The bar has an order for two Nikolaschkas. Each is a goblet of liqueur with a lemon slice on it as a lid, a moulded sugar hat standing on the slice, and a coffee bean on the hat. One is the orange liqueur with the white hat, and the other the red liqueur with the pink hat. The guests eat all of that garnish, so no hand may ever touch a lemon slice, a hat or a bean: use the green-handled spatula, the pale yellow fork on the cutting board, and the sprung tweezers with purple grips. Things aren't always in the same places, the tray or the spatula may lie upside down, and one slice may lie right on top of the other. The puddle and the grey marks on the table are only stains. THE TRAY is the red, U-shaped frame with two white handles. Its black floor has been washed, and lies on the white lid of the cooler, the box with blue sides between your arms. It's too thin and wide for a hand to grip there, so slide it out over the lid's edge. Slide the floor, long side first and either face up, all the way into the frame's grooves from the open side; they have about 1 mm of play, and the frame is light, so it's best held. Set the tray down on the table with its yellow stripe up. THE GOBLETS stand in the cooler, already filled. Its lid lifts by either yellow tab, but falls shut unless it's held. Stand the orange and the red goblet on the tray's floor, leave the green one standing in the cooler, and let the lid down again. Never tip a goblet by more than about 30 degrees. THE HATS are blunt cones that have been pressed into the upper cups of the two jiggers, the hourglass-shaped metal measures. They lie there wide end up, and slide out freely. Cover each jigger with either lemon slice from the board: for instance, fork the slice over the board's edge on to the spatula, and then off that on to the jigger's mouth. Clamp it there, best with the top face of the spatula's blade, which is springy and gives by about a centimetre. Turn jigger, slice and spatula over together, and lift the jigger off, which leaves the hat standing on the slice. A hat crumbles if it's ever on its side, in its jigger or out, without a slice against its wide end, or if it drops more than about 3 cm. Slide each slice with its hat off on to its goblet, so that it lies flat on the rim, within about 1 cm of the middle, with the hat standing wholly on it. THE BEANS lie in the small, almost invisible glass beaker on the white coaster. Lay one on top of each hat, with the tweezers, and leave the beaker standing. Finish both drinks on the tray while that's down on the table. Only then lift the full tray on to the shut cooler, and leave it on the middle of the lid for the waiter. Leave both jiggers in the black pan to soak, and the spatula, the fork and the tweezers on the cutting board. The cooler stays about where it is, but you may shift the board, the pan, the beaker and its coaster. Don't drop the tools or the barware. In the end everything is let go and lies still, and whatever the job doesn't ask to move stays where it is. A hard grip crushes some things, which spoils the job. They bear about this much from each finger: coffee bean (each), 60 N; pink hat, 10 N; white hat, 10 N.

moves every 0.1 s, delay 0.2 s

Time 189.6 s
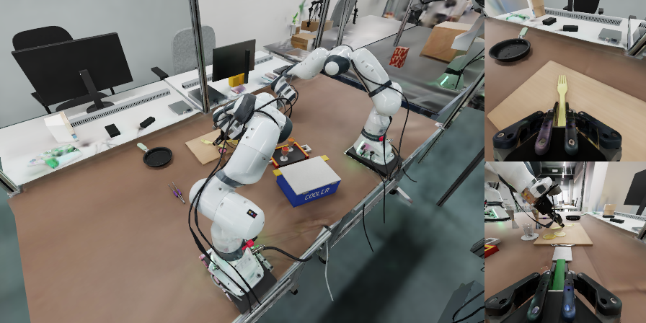C544 R519733578426539445440501580020e625616560 L459730532441576527540498592015e515611421

L516470479493514478490
L518473478493515477490
L520476478494515478490
L521479479494515479490
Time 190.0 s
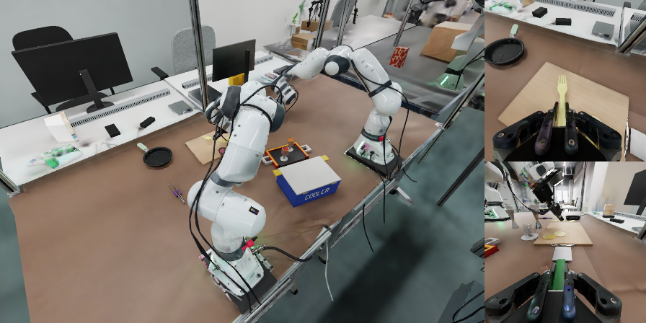C544 R519733578426539445440501580020e625616560 L461721530459587528549495587015e504600417

L522482480495515480490
L523486479495515481490
L523488478495515482490
L525492476495516481490
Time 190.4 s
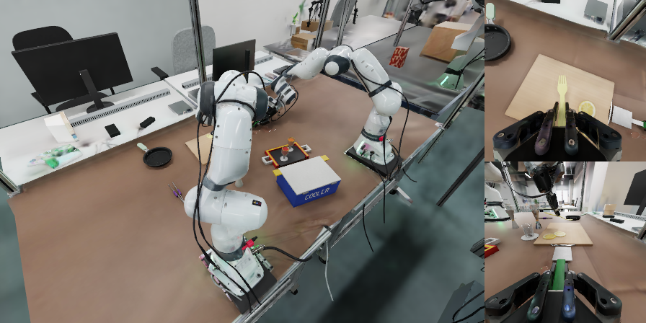C544 R519733578426539445440501580020e625616560 L465716527481594529558487580015e490591412

L527494474495516481490
L525499475496515483490
L522503477497513486490
L520506480497511488490
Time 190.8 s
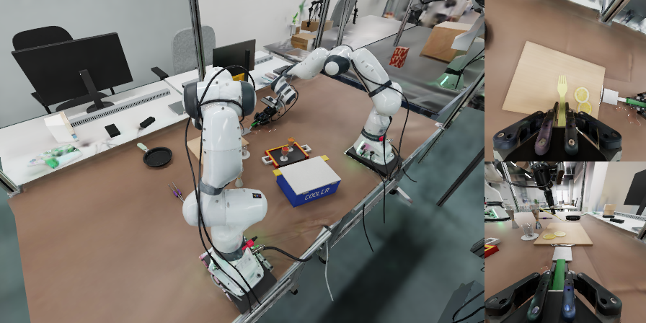C544 R519733578426539445440501580020e625616560 L470715523503596528565477572015e481588408

L516504484497508492490
L513504488497506495490
L511506492498504497490
L510508493498504497490
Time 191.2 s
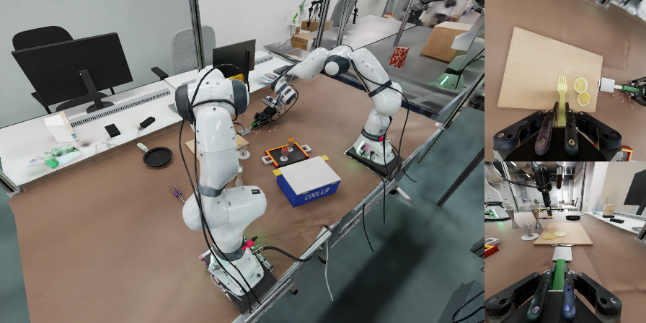C544 R519733578426539445440501580020e625616560 L473716520512596526568472568015e477587407

L510510493498503497490
L508512494499503497490
L507511496499503498490
L507508497499503498490
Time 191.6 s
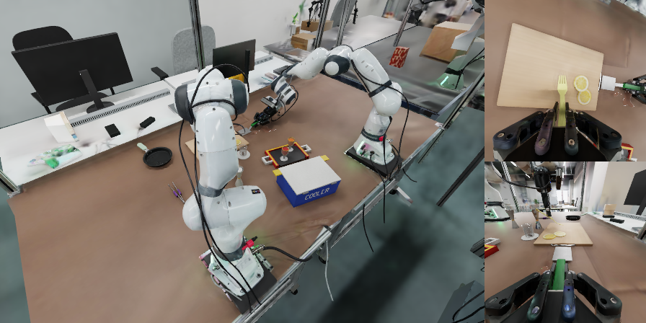C544 R519733578426539445440501580020e625616560 L474718519513596525568473568015e477588407

L506506498500503498490
L506504499500503498490
L506503499500503498490
L506504499500503498490
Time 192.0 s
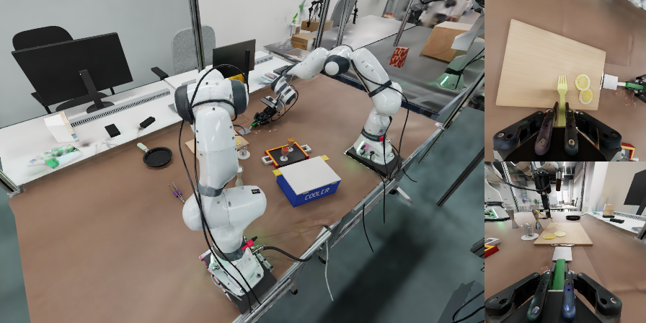C544 R519733578426539445440501580020e625616560 L474719518514596525568473568015e477588408

L507504499500503498490
L507504499500502498490
L507504499
L506504499
L506504499
L506504499
L506504499
L506504499
L505503499
L503502499
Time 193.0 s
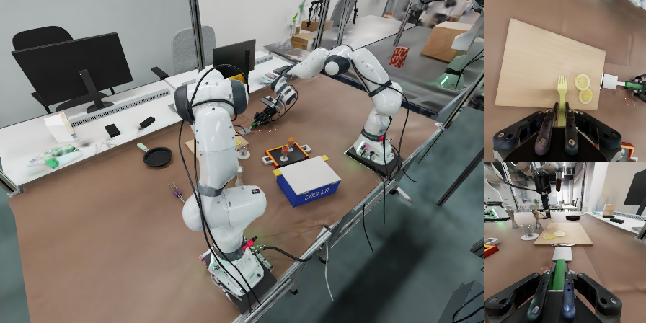C544 R519733578426539445440501580020e625616560 L474719518515596525568472567015e477588408

hold
hold
hold
R500501500 L504503503501501500490
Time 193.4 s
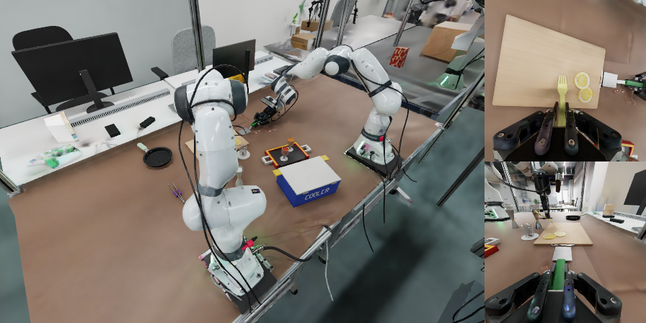C544 R519733578426539445440501580020e625616560 L475720518516596525569472567015e476588408

R501501500 L507507506
L510511509502501500490
L511513512
L511513514502501501490
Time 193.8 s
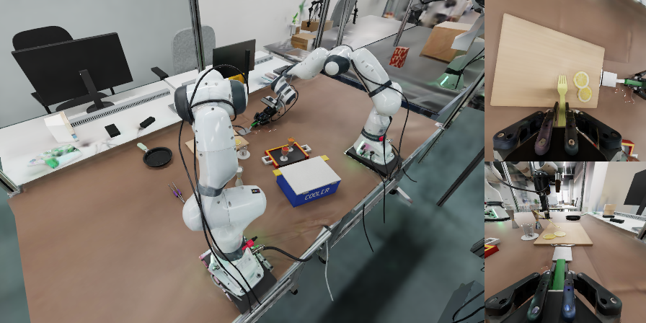C544 R519733578426539445440501580020e625616560 L477721518516596525569471566015e476589409

L510512516
L511510518
L511510518
L511510519
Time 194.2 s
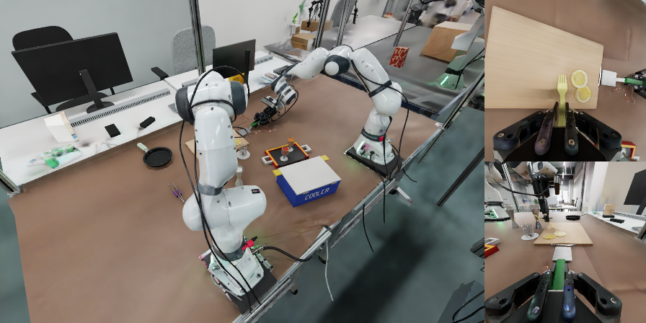C544 R520733578426539445440501580020e625616560 L480724520516595526570470565015e477591411

L511510519
L511510519
L511509518
L510508518
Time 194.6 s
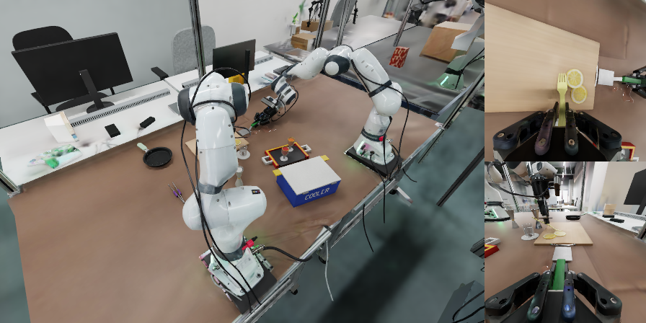C544 R520733578426539445440501580020e625616560 L483726524517595527571469563015e477594414

L509508518
L509507518
L509507518
L509507518499498502490
